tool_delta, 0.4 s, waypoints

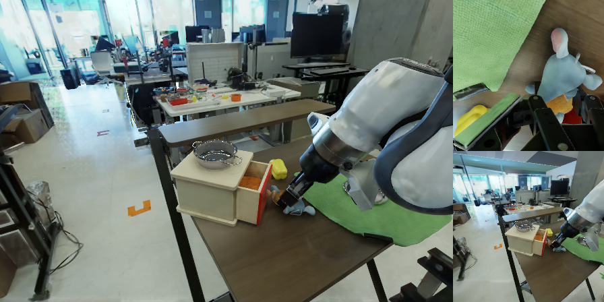R 135 349 416, -35 89 29, -63 0 -77, 35. Camera 369, -1 46 89, 100 3 0

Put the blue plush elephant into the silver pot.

R507508447500500500465
